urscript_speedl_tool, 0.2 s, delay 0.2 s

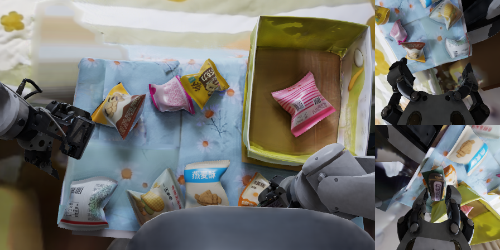R 178 900 -17, -21 96 -17, -58 2 81, 44. L -226 862 100, 46 87 -19, -38 0 -93, 120. Camera 1054, 0 99 16, 100 0 0

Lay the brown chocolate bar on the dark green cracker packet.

speedl(in_tool([0.000, -0.001, 0.003, 0.00, 0.02, 0.02]), a=5) # right
rq_move(157) # right
speedl(in_tool([0.000, 0.000, 0.000, 0.00, 0.00, 0.00]), a=5) # left
rq_move(1) # left
